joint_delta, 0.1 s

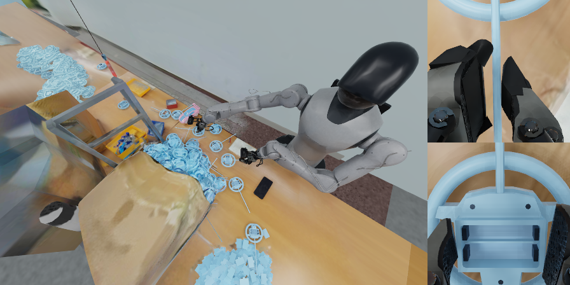R joints -70 -42 99 -61 -45 23 55, 407 -689 35, 34 -37 -87, -75 -66 -1, 56. L joints 44 -99 -10 -79 57 36 -48, 355 -241 92, 51 -49 -71, -69 -72 0, 5. Camera 810 -7 1143, -33 -39 -86, -76 65 0

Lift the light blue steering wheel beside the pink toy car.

R498506499485496510514460 L500500500500500500500495
